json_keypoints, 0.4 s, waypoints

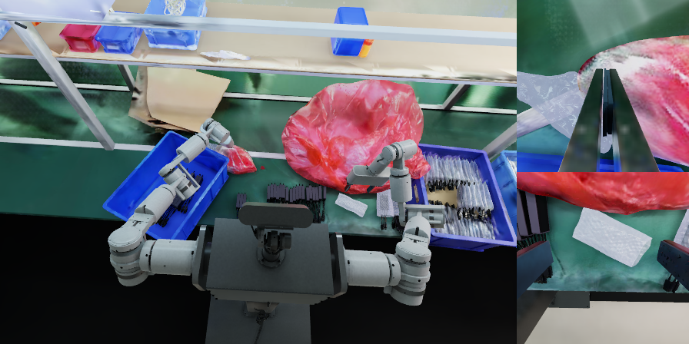R 424 -414 154, 5 2 -100, 1 -100 -2, 94. L 694 248 81, 37 -7 -93, -41 -90 -10, 0. Camera -175 39 1275, 51 1 -86, 5 -100 2
{"right": {"points": [417.9, -415.6, 273.6, 423.2, -356.8, 154.6, 424.5, -470.7, 152.9]}, "left": {"points": [649.6, 255.8, 191.8, 690.3, 238.9, 79.8, 698.6, 257.0, 81.8]}}

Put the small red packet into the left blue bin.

{"right": {"points": [417.9, -415.6, 273.6, 423.3, -356.8, 154.6, 424.4, -470.7, 152.9]}, "left": {"points": [646.9, 259.8, 151.7, 690.5, 240.9, 41.1, 698.6, 259.1, 43.0]}}
